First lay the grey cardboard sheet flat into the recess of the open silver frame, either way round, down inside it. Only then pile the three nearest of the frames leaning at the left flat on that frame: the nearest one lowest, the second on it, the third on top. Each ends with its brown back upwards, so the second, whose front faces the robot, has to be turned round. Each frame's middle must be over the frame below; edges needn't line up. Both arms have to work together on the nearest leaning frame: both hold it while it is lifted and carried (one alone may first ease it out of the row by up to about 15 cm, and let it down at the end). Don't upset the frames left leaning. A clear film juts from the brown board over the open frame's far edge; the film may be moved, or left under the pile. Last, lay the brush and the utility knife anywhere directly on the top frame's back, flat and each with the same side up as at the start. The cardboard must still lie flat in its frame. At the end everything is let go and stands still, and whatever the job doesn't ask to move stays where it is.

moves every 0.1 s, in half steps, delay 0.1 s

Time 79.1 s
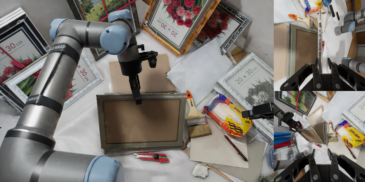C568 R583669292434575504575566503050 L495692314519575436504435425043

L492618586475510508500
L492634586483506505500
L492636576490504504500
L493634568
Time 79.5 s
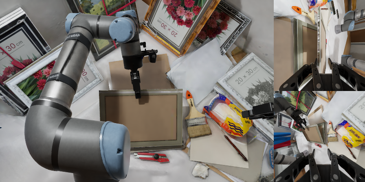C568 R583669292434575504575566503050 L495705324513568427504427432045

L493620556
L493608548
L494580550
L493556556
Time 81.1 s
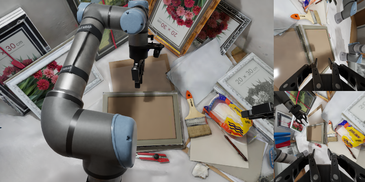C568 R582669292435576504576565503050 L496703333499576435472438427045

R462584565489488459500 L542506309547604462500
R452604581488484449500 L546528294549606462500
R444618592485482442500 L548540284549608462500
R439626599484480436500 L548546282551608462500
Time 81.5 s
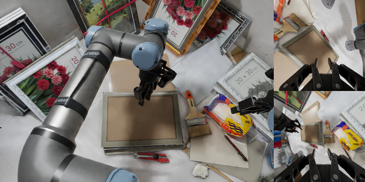C568 R578678299447585498585553504050 L502702312489588454434458437045

R437632599483480434500 L547548286549606462500
R437636597483480434500 L546548294547602462500
R439640585486480437500 L540556319543594467500
R440642570487480441500 L536564344540586469500
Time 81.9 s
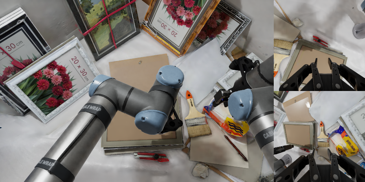C568 R571694310472595487595529509050 L508707286489597478408482466045

R447632551488484449500 L529568380532570475500
R455622534491486457500 L524570407527560479500
R465596522493490467500 L516560435520544485500
R476574512494492477500 L511548456515532490500
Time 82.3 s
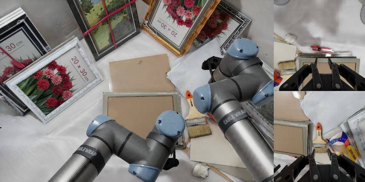C568 R565710317494598481599508515050 L512715270496600494400496496045

R485548506497494484500 L508532472509520492500
R490530504498496490500 L504520485505510495500
R494516503 L503510491504506497500
R496510503 L501504496
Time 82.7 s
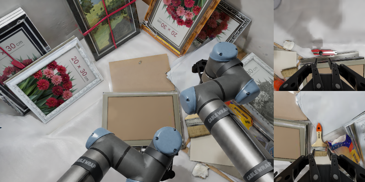C568 R562717318503598479598501518050 L513720266499600499400499506045

R498506500
hold
hold
hold
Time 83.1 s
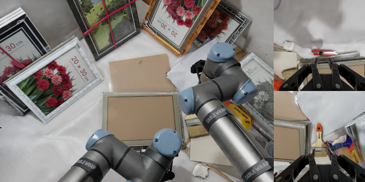C568 R562718318504598479598500518050 L513721266500600500400500507045

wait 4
L498512500
L500522500
L502552498
L503580495
L505598495
L505606495
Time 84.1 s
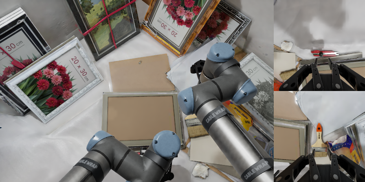C568 R562718318504598479598500518050 L514727266500600500400500507045

L503592495
L502574498
L500550498
L500530500
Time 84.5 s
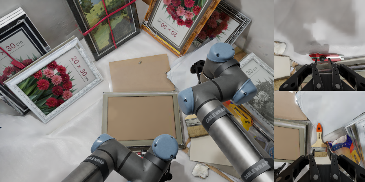C568 R562718318504598479598500518050 L514737265500600500400500507045

L500516500500500498460
L500508500500500498460
L500504500500500500460
hold
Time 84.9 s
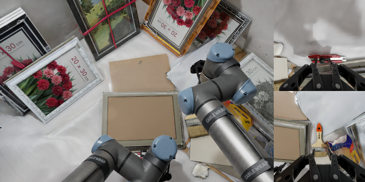C568 R562718318504598479598500518050 L514739265500600501400500507037

L502502498500500500471
L502502498500500500476
L502502498500500500476
L500502498498500500476
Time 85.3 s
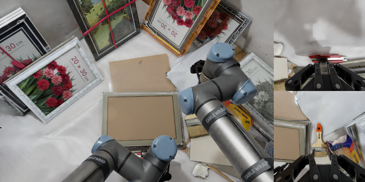C568 R562718318504598479598500518050 L514739265500600501400500507024

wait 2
R499508504 L500492498
R497516509 L499482496498496500490
R491540520500502502500 L501450492500494500490
R486562529 L500420488500490498490
R483584535 L496396490500490498490
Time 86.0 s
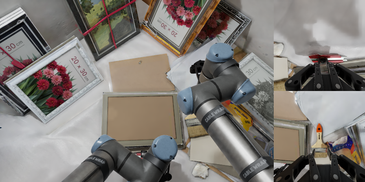C568 R561720319504598479598500518050 L514737265499600500400499506024

R482600537500504500500 L493380493500490498490
R485600531 L474396516500492498490
R487598522 L458414541500494500490
R492580513 L432444580
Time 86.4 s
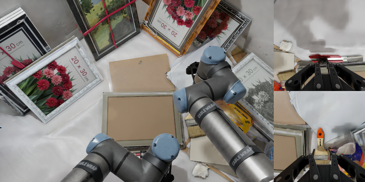C568 R559732324503598479599500516050 L512723265500600500400500502024

R495564507 L412466609
R496542503 L396484634
R498526500 L386492648
R498514500500500500460 L386498646
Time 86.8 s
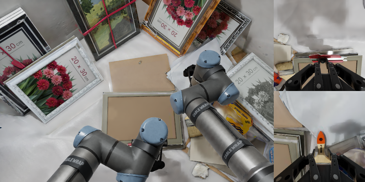C568 R559739324503598479599500516050 L502719278500600500400500501024

R498506500500500500460 L391502639
R500504500500500500460 L409518614
L428532593
R500492500500500500461 L451538562500500498518
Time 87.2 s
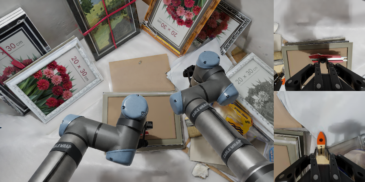C568 R559739324503598479599500516026 L489720293500600500400500501024

R502482500500500500474 L470540539500500498518
R504454501500500500474 L483530523500500498518
R505426503500500500474 L493522509500500500518
R503402504 L499514504500500500511
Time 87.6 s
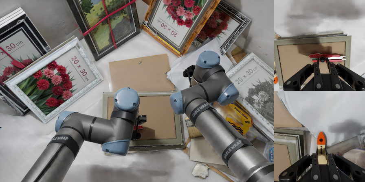C568 R559737324503598479599500516026 L486724298500600501400500501042

R501390504 L500508502
R477404498502502500490 L500496500
R452422493502504500490 L500484500
R411446486502508500490 L492456499
